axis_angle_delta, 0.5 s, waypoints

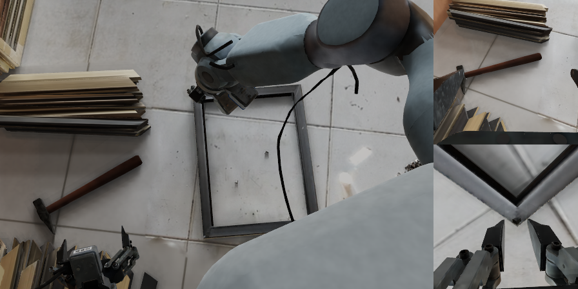R 555 -92 34, 24 11 -96, -44 90 -1, 25. L 299 209 235, 80 -13 -58, -16 -99 0, 101. Camera 94 57 1204, 27 -11 -96, -39 -92 0

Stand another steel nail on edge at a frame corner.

right position: -16.2 -8.0 -0.1; rotation: -0.07 0.40 -0.91 33.5; gripper: 2.6
